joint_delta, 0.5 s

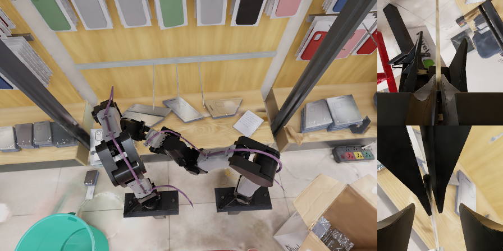R joints 64 89 34 36 24 -21, 251 138 409, 75 59 -30, 66 -59 47, 59. L joints 24 91 66 -77 40 -31, 234 159 448, 11 -65 -76, 83 -36 43, 5. Camera -180 24 1282, 48 0 -88, -5 -100 -2

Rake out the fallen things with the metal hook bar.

R501502475505499495441 L500499500503500500495
